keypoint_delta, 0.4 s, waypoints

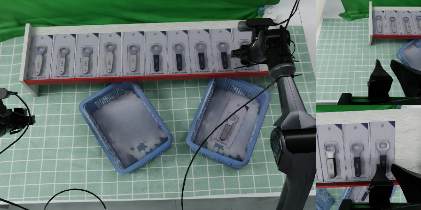R 286 889 489, 2 96 29, 100 -3 2, 33. L -381 827 286, 0 83 55, 100 -1 2, 33. Camera 1024, 0 94 35, 100 0 0

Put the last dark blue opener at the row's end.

R499486500495497512504497513 L500500500505500500496500500
